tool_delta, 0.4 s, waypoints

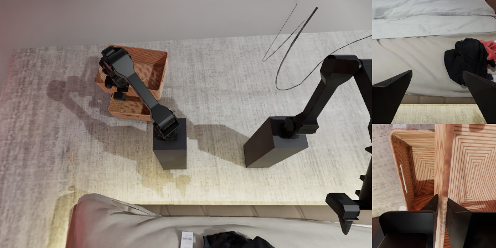R -333 1081 636, 3 99 15, 16 -15 98, 3. L 430 587 -44, -2 64 -77, -100 -1 1, 86. Camera 1341, 0 93 36, 100 0 0

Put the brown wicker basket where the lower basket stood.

R504499492500500501497 L500500500500500500500
